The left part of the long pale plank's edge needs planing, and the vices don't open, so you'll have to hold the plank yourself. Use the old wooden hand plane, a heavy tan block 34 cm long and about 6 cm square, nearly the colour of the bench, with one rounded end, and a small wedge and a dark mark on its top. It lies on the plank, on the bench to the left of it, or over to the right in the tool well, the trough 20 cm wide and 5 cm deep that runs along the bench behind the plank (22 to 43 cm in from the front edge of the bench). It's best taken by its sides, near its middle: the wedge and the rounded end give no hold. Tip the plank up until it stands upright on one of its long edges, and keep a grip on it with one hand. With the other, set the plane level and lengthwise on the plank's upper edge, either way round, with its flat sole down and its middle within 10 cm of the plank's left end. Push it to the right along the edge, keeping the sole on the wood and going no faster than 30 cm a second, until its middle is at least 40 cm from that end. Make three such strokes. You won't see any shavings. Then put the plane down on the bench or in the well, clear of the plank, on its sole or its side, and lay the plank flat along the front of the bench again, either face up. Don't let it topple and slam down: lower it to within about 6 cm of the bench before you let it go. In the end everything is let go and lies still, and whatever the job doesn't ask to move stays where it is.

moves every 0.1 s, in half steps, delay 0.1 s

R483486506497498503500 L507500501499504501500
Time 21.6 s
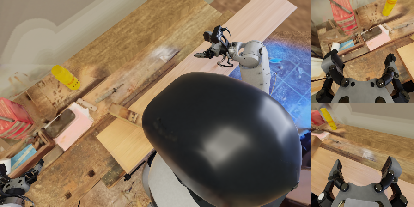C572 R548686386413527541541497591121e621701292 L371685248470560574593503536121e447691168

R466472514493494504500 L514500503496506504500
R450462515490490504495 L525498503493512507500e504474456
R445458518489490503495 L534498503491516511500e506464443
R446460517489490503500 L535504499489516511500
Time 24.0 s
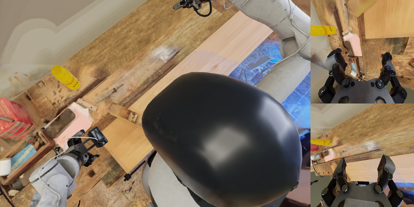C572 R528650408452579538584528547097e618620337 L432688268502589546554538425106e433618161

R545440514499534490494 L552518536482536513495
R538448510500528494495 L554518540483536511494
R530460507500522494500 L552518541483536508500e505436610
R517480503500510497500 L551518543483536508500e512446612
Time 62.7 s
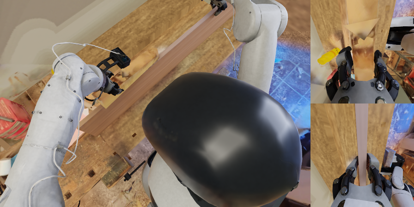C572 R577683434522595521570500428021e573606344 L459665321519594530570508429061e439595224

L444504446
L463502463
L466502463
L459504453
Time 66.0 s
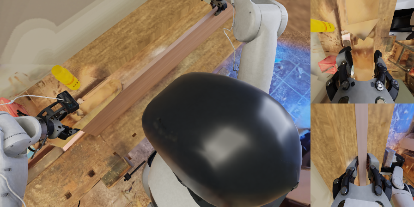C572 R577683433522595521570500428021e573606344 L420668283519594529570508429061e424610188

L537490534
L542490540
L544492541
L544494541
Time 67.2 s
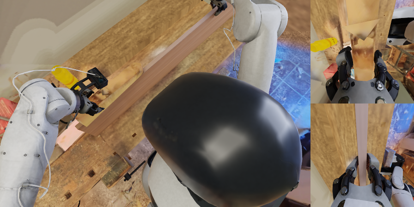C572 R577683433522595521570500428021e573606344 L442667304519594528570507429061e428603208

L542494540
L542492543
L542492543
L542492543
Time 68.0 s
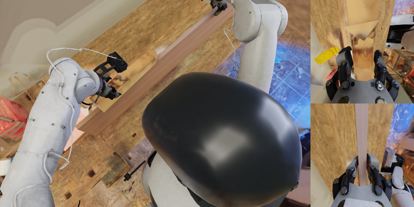C572 R577683433522595521570500428021e573606344 L458667319520594528570507429061e435600223

L537494540
L539492540
L544492541
L542492543
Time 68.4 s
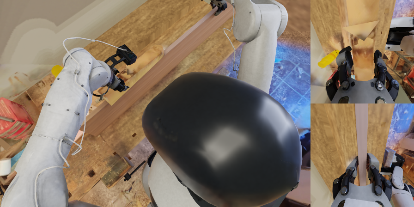C572 R577683433522595521570500428021e573606344 L465667326519594528570507429061e440598231

L541494541e538490538
L541494541e539490537
L538494541
L537494540
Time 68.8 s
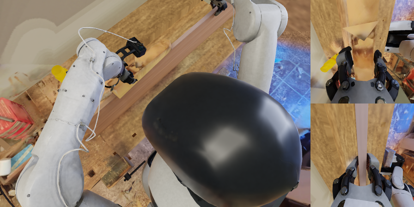C572 R577683433522595521570500428021e573606344 L473667334519594528570507429060e446598239

L535494536
L527494527
L523494523
L520494520
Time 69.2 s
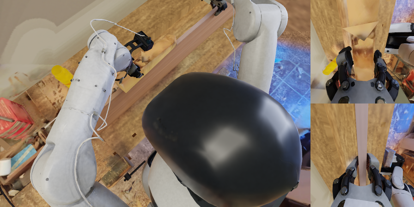C572 R577683433522595521570500428021e573606344 L479667339519594528570508429060e452599244

L521494518e523496514
L517494517e523494511
L511494514
L507496510
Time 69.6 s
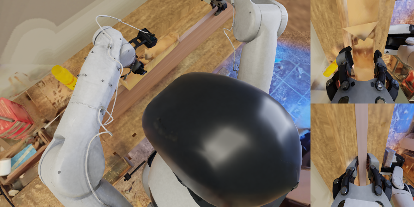C572 R577683433522595521570500428021e573606344 L482666342519594528570507429060e455599247

L507494510
L508494511
L511496511
L510496510
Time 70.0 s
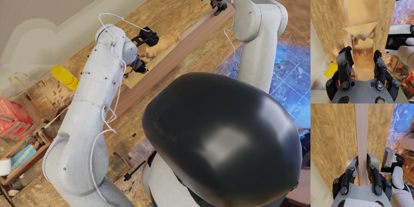C572 R577683433522595521570500428021e573606344 L483666344519594528570508429060e457599249

L506494506
L504494504
L503494503
L503494503
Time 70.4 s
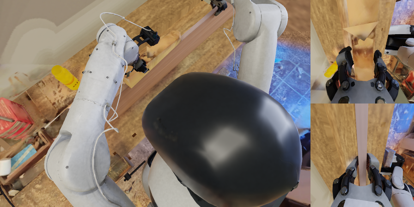C572 R577683433522595521570500428021e573606344 L484666345519594529570508429060e457599249

L503494503
L503496503
L501496501
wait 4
L493498496
L487498490
L470496473
L456496459
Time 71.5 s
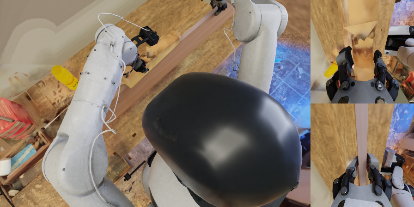C572 R577683433522595521570500428021e573606344 L483665343520594529570507429060e455599247

L444498449
L442502447
L461504463
L461502463
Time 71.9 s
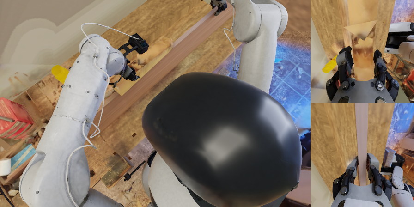C572 R577683433522595521570500428021e573606344 L473665335520593530570508429060e448596238

L455502455
L461502463
L462504464
L458504455
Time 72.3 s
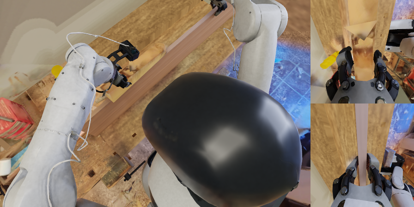C572 R577683433522595521570500428021e573606344 L466665328520593530570508429060e443595231

L452506455
L463506466
L483510480
L489512489
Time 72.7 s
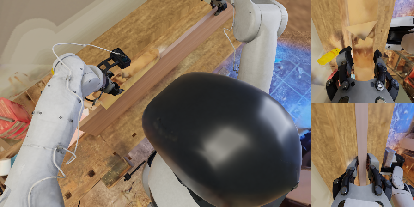C572 R577683433522595521570500428021e573606344 L459665321520593530570508429060e439595225

L494512494
L496514496
L496512496497500500525
L497510497496500501525
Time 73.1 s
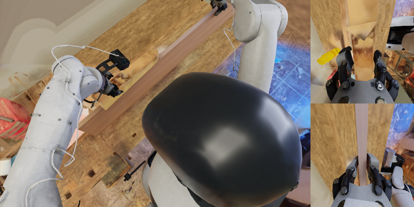C572 R577683433522595521570500428021e573606344 L459666320520593530570508429061e439595224

L504512501490500507522
L511518506483500514506
L517518511477500520500
L514516511477498520500
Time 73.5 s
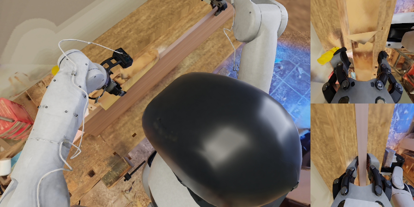C572 R577683433522595521570500428021e573606344 L460667322514596524570507429084e443594229

L511514511480500517500e538506555
L503512506486500511500
L506514506489500508500
L506514503489500508500
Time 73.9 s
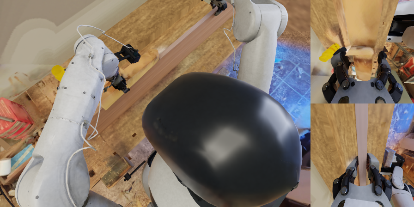C572 R577683433522595521570500428021e573606344 L463667324505599513570506428084e450594238

L508514503486500508500
L506514503486500508500e542502534
L504514504489500508500e542498528
L494510500493498510500
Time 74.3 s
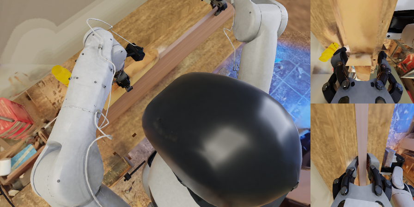C572 R577683433522595521570500428021e573606344 L465668326501600506569504428084e456595244

L494506497493500507500
L496508496496500504500
L497510497
L496512493
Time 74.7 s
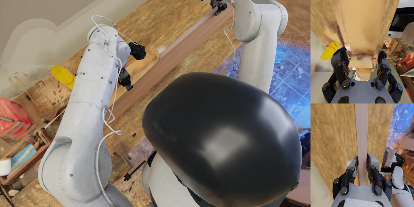C572 R577683433522595521570500428021e573606344 L465668327498600505570505428084e459595246

L493510493
L494508494
L494508494
L497508494
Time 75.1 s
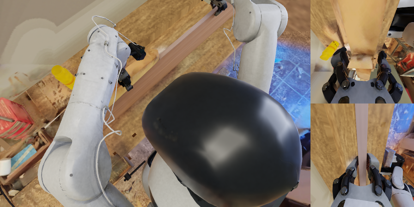C572 R577683433522595521570500428021e573606344 L465668326498600505570505428084e459595246

L499506496
L499504499
hold
hold
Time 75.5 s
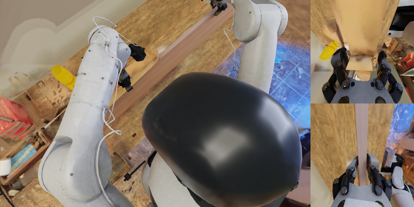C572 R577683433522595521570500428021e573606344 L465669326497600504570505428084e459595246

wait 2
L500500500500500500460
L500500500500500500460
L500500500500500500460
L501500499499500499460
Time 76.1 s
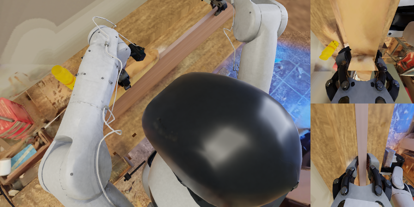C572 R577683433522595521570500428021e573606344 L464669326497600504570505428062e459595246

L500500500499500499460
L500500500500500500460
hold
hold
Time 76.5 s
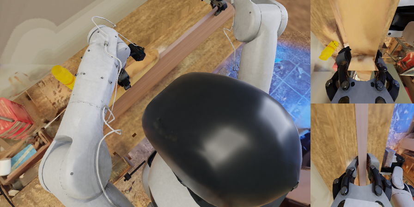C572 R577683433522595521570500428021e573606344 L464669326497600503570504428062e459595246

L500496500
L500492500
L493478496
Re473500498 L486466494
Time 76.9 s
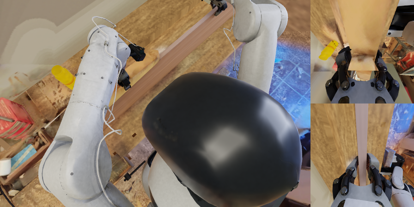C572 R577683433522595521570500428021e573605344 L464669325497600502569504428062e459595246

R503500497503500500490e473490493 L470458493e507478482
R510498493503500500490 L459456493e504476479
R516500485507500507490 L445474493
R520500480510500510490 L445492496
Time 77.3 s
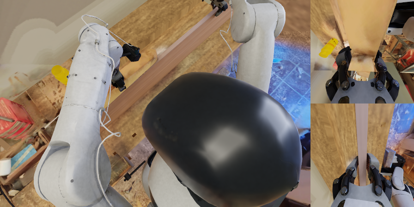C572 R578683433521595523570502428021e571603342 L459665322498600502569503428061e459592244

R528500469514502514490e538448456 L449506497
R536502462518502518490e550446448 L453516498
R544504454520502520490 L452524494
R545508452523502523490 L452532488504498501490
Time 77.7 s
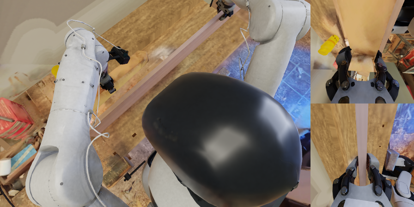C572 R584684427511593534569518430021e580594334 L449668321497600502569504428061e454594242

R543510455520500523490 L456542479
R537510461518500521490 L463546472506498503490
R526506472515500516490 L472538474
R523506475517500514490 L472536472503500503490
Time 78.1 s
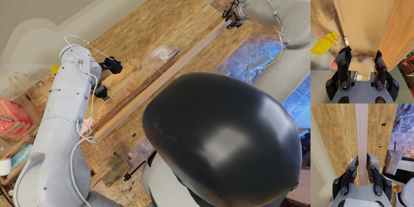C572 R592687418498589546565536433021e594588323 L441678316495600504569506428061e449595238

R521506476520500517490e560500461 L469538472506500503490
R520506477517500517490e557504463 L469538469e458514466
R518506479518500518490 L468536467504498501490e458516463
R517506480521498518490 L470538467507498501490
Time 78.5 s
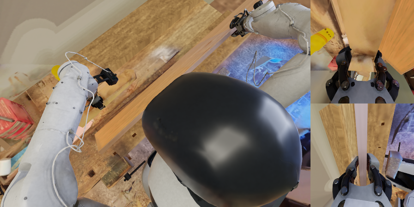C572 R599692412490583555560549437021e604588317 L435687309492600505569509428061e442596232

R514504483520498517490 L475534469
R514504486520498517490 L469534463504500501490
R517508486521500518490 L466534460
R516506487520500517490 L468530462503498503490
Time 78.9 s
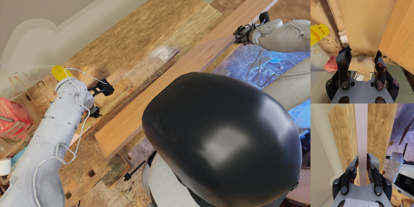C572 R603697406481575563554562443021e612591314 L429696302491599508568512428061e436599225

R517506489521500518490 L468528462
R517510492524498518490 L468526459
R517508492521500516490 L466524457
R517510494521500516490 L466522457
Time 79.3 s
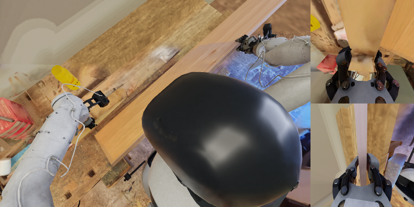C572 R607703401473565571546574451021e619597313 L423703292490599508568512428061e431601218

R517514494523500517490 L465522456504498501490
R517512497521500516490 L465520456
R517514497521500516490 L469518455e479520448
R517518497523500517490 L466516452e479522442
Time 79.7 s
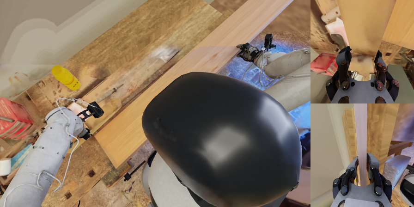C572 R611710397467553578537583459021e626605315 L416709282490599508568513428061e428604210

R517516500521500516490e545562492 L468516453
R516516501521500516490e547566487 L468512453
R516516504525500520490 L465510450
R514514506524500516490 L465508453
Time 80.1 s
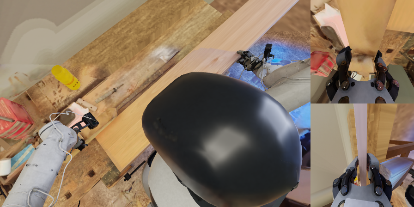C572 R613717394461540583528591469021e634617315 L410714271490599508568513428061e424608200

R514514509523502514490 L465504453501498499490
R513512510523502517490e553590434 L465502448
R511508511521504516490 L463500452
R511504514521504516490 L465498453503498500490
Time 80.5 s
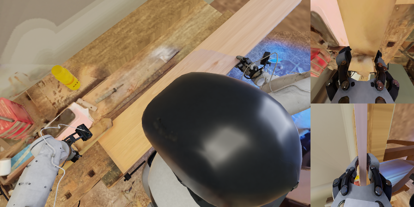C572 R615725391458529586519595478021e641633310 L404717259491599507569511428061e424612189

R510504513521502513490e523582446 L465498450503500497490
R511500514520504511490 L465498453
R511498514518504513514 L463496452501498499490
R511500514518504513508e504568462 L463492449e513504459
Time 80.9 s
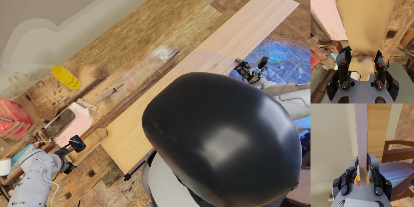C572 R616730391456519588512598485021e645647302 L399719247494600506568509427061e424616179

R511498514517504511506e502566459 L462492453501496501490e514498466
R510494516516506510500 L463488452500496500490
R510494516514504509500 L462488447
R508492514514504506500e493552465 L462490450501498499490
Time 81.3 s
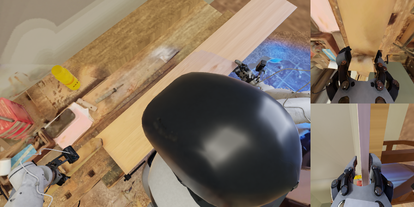C572 R616734390455512589507599490032e645658296 L393719235495600504569506427061e427617171

R510490516514504506506e493556456 L466492452e513500473
R511492514511506509500 L463494449500498500490e516474490
R510494513508504506500 L466492455
R508496509507504504500e489540472 L470508470
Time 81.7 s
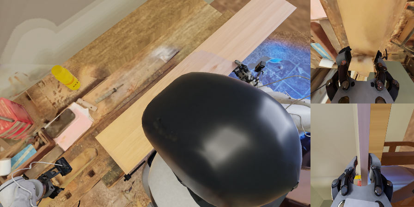C572 R616735391455505589503600496029e644667291 L388720224498600502569503428061e429618166

R508500506506502503500e486546463 L477526480503500500490e497494511
R513498504506504506500 L486536489e490482530
R511496506504504504500 L490534493
R508496506 L493526501
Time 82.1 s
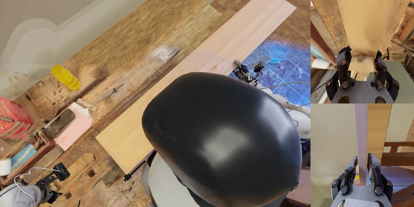C572 R616736392455502589501600498028e642673286 L385726219498600502569503428061e428617168

R508498503e486530469 L494516506e491480534
R508498503503502500530e482538462 L491510508e494470540
R514490506506506503530 L493506501
R513496487501502501520 L493504499
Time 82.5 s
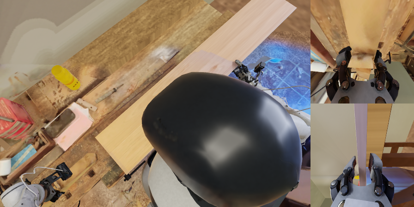C572 R617735392456501590501600499046e640677282 L385730220498600503569503427061e427615174

R517502469 L493504501e498484524
R529504446e483518432 L493504501501498501531e498478530
R533502434e479522419 L494504500501498501531
R500500500500500500500 L500500500500500500526
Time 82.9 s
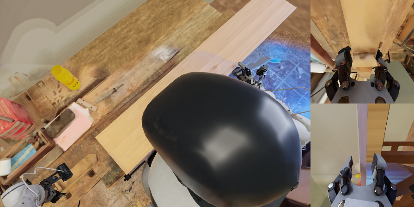C572 R620735385455501589500600500058e639677277 L385730219498600502569502427073e426614175

R500500500500500500500 L500500500500500500508
R500494494
R513508482 L494498506
R504504496 L497498503
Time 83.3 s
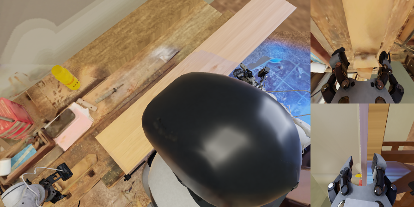C572 R621735384456500590500600500058e638679274 L385731219498600502569503427090e426614175

R503504497e501496501 L497498503
R503504497
R500508494e490514484
R501502496e489516483
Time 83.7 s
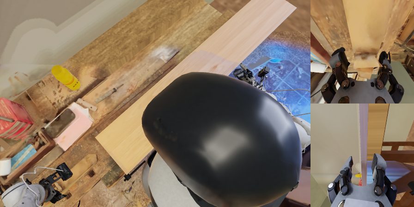C572 R621735383455501589500600500058e639678274 L385731219498600502569503427090e426614175

R504496501
hold
hold
hold
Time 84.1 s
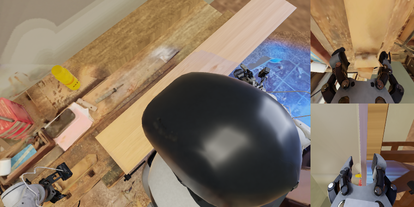C572 R621735383456500590500600500058e638679273 L385730220498600502569503428090e426614175

hold
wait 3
R501500499499502499500 L500500500501498501500
R509502486
R514502472e486512469 L503502497e501478524
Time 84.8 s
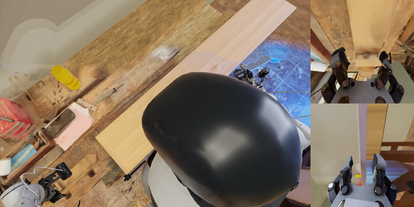C572 R621735383456501590500600499058e637680272 L385730220497600503569504428090e427614175

R519504470e482516465 L500494497e503470528
R520500477 L499486493
R509498489 L500460497
R504500496 L500436500
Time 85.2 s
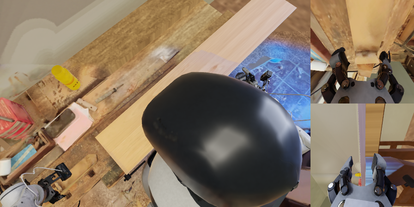C572 R624736378456501590501600499058e635681267 L385728219498600502569503428090e427610178

Re487514490 L497444503e524448516
Re486518489 L497452503e523448526
R503498503 L499456496
L499458499
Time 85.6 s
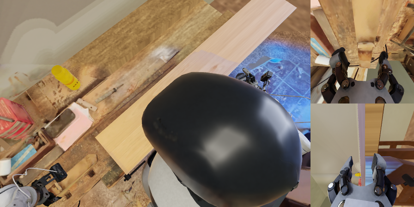C572 R624736377456501590501600499058e634683265 L385718219498600503569503428090e432602179

L499466501
L499472501e518462530
Re487514490 L500482500e517462540
Re486516491 L497486494
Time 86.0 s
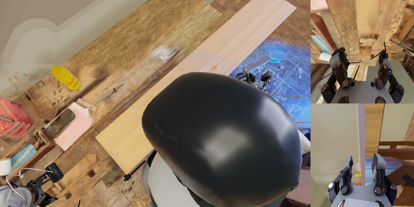C572 R624736378456501590501600499058e633683265 L385711220498600503569504428090e435597181

R501496501 L501490493
L499486499
L497486500e514476528
L500486500e515474535
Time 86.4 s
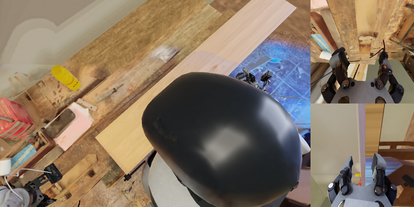C572 R625736378457501590501600499058e632685264 L385709219498600503569504428090e436594183

L497486494
L500492497
Re490510496 L497494500
Re490510496 Le506490514
